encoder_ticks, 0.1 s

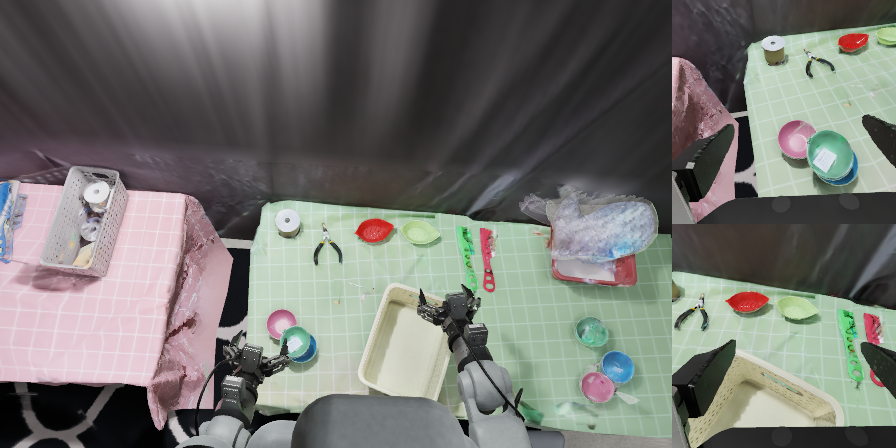R joints -91 72 27 114 14 -27 0, 421 -198 217, 79 14 -59, 18 -98 0, 100. L joints 114 -73 -28 -121 -12 12 -2, 288 215 210, 78 -11 -61, -13 -99 1, 100. Camera 73 36 1485, 37 2 -93, 5 -100 0
1010,2871,2350,3343,2202,1745,2046,100,3350,1218,1725,667,1917,2189,2025,100

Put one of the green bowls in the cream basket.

1010,2871,2350,3343,2202,1745,2046,100,3342,1235,1724,671,1917,2202,2042,100
